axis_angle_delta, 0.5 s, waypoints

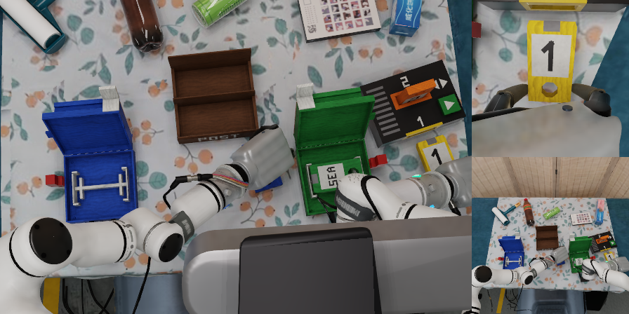R 336 -408 50, 14 8 -99, 27 -96 -4, 54, tips -9 66 129, -8 140 137, -14 92 79, -32 91 75, -51 96 71. L 397 -71 24, 17 10 -98, 42 -91 -2, 78, tips -4 50 136, -4 145 145, 8 87 85, 26 89 81, 44 95 78. Camera 203 -7 1102, 19 -1 -98, -8 -100 0

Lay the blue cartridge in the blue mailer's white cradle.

right position: 1.3 0.3 -2.2; rotation: 0.38 0.17 0.91 0.2; gripper: 0.8; thumb: 0.0 0.0 0.0
left position: 0.2 0.0 -1.0; rotation: -0.62 -0.22 -0.75 0.2; gripper: 0.9; thumb: 0.0 1.0 0.0; index: 0.1 -1.0 0.0; ring: 0.0 0.0 0.0
